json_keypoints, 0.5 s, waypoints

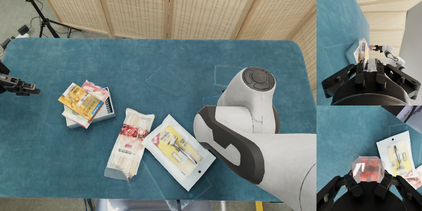R 449 -226 112, 0 1 -100, -46 89 1, 80. L 553 447 139, -10 -99 -12, -1 -12 99, 34. Camera 223 -21 844, 37 1 -93, 3 -100 0
{"right": {"points": [449.2, -226.7, 232.0, 471.6, -270.4, 111.6, 425.5, -181.7, 112.3]}, "left": {"points": [565.4, 565.3, 154.2, 553.0, 443.6, 166.2, 553.4, 450.2, 112.7]}}

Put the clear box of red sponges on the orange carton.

{"right": {"points": [449.0, -226.3, 248.0, 462.4, -252.7, 127.9, 434.7, -199.4, 128.1]}, "left": {"points": [565.9, 564.8, 153.6, 554.3, 442.9, 165.6, 554.3, 449.6, 112.2]}}
